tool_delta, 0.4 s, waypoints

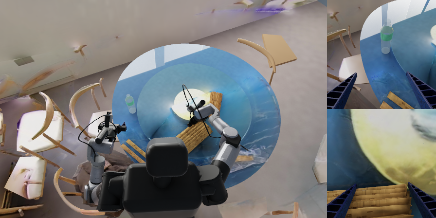R 220 1326 657, -17 95 26, 78 -3 62, 103. L -325 1118 553, 7 56 83, 100 0 -8, 103. Camera 1348, -1 86 50, 100 1 0

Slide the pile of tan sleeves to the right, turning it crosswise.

R475507494500499511501 L500500500500500500500
